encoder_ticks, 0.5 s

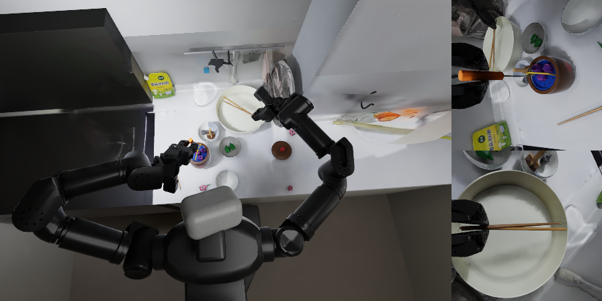R joints 93 -130 -96 -85 -61 55 30, 593 -225 121, 32 39 -86, 77 -64 0, 7. L joints 30 130 51 -140 -21 -14 -53, 403 80 297, 57 -20 -79, 34 94 1, 16. Camera 77 -49 1219, 29 -1 -96, -7 -100 -1
3105,572,952,1082,1357,2674,2385,7,2387,3525,2626,458,1810,1894,1443,16

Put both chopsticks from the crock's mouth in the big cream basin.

3155,560,967,1111,1370,2619,2368,20,2486,3543,2563,411,1682,2010,1448,0
